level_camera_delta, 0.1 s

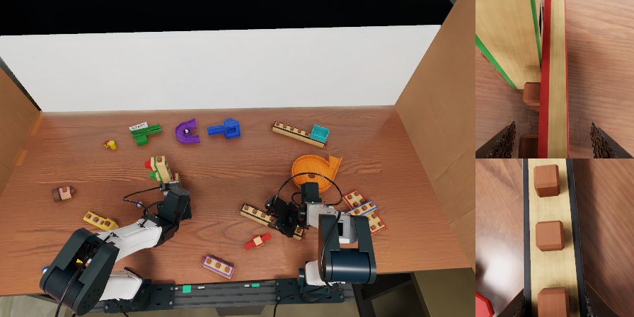R 123 945 379, -58 78 23, 42 5 91, 32. L -207 914 435, -7 70 71, 99 -3 13, 53. Camera 964, 0 83 56, 100 0 0

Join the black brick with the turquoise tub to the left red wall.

R500500500504499502468 L493499501501497503499
